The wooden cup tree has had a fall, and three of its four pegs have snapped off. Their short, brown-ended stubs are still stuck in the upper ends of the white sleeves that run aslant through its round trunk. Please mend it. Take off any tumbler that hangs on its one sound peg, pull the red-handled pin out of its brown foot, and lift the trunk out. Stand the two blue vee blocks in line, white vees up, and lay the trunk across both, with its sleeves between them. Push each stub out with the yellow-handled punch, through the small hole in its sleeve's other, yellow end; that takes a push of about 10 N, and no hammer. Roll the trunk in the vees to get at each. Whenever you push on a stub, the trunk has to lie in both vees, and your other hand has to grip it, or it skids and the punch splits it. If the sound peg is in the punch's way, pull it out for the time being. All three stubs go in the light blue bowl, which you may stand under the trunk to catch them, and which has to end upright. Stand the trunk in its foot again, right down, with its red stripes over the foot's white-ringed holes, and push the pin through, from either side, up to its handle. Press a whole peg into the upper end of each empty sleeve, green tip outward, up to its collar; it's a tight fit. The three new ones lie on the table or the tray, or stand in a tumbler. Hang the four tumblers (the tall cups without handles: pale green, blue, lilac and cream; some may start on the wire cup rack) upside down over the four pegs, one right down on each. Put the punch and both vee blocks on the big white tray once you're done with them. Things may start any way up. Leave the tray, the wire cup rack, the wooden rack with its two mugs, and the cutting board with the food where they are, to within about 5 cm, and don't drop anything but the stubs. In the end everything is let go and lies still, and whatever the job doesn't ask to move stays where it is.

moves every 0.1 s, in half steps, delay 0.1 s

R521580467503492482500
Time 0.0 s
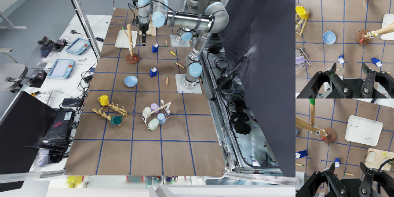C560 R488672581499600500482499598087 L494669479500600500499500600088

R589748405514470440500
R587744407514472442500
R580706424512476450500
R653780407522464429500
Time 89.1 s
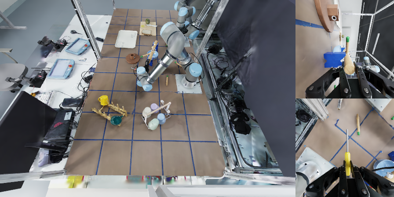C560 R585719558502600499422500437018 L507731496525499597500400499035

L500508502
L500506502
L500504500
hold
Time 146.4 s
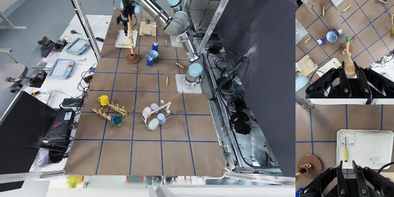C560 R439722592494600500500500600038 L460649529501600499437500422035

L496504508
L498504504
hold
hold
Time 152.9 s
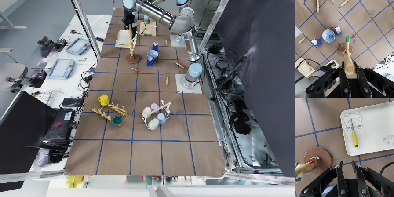C560 R461729574494600500520501598038 L460665528500600499434499425035

R680552421498538500500
R650542437500532500500
R605530459500522500500
R565518476500514500500
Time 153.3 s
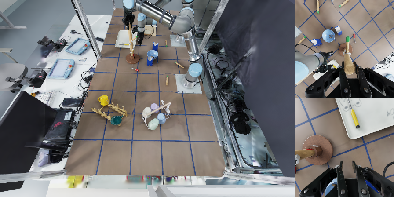C560 R484735563494600500537502593038 L460665528500600499434499425035

R536510489500506500500
R518504495
R508502498
R504502498
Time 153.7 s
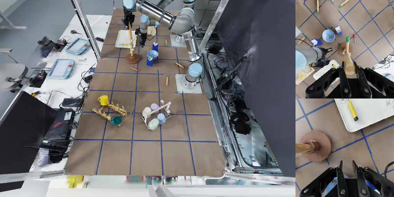C560 R490737561494600501541502591038 L460665528500600499434499425035

hold
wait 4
R500494488502502502500
R501476454504502510500
R503448402507506520500
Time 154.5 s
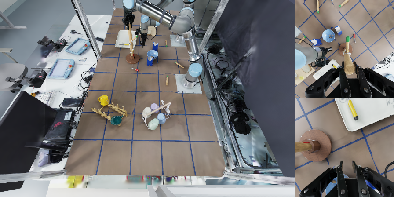C560 R490737560493600501541502591038 L460665529500600499434499425035

R511418346505508530500
R528388295503510540500
R547366264499512546500
R542390311497510538500
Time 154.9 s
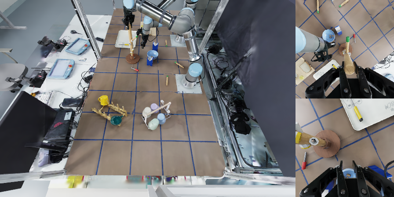C560 R491729544483598504543504590038 L460665529500600499434499425035

R556388312493510536500
R561396332489510532500
R556410360489508528500
R543434401491506520500
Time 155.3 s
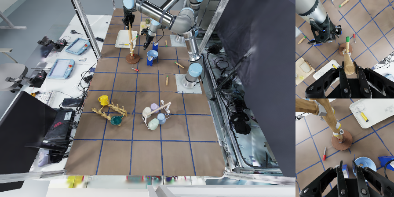C560 R498715521468595503545512588038 L460665529500600499434499425035

R526458439494502512500
R515476468496502506500
R506486484
R502492492
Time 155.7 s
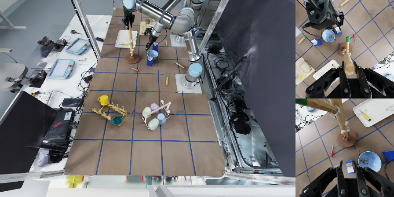C560 R502709512462592501546518587038 L460665529500600499434499425035

R500494496
hold
hold
hold
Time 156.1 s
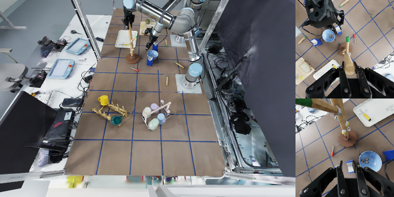C560 R502709511461592501546519587038 L460665529500600499434499425035

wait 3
R488514486
R457550453498502502500
R417602406496504504500
R382660365492508506500
R400642383494508506500
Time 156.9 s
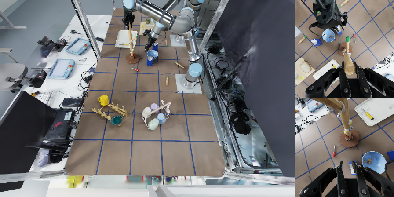C560 R497713506461592500547520586038 L460665529500600499434499425035

R396674373492508506500
R406684379492508506500
R423670396492506506500
R446628426494506504500
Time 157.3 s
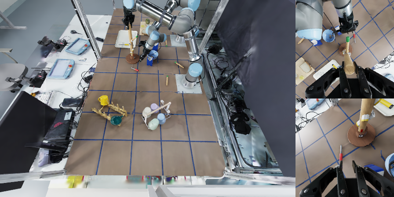C560 R484733491458591499549524584038 L460665529500600499434499425035

R469584455
R485548476
R494526488
R498514494
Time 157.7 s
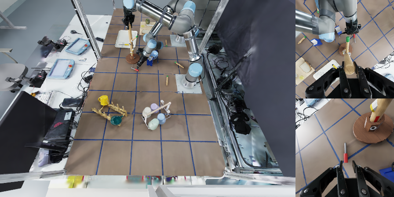C560 R479744484457590498550526582038 L460665529500600499434499425035

R500510496
R500506498
hold
hold
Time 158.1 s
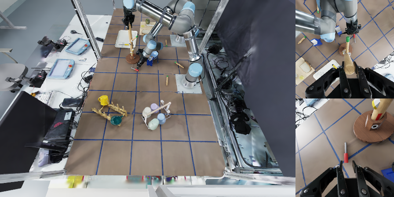C560 R479746483457590498551526582038 L460665529500600499434499425035

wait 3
R496508496
R492520492
R488530488
R488530488500502498500
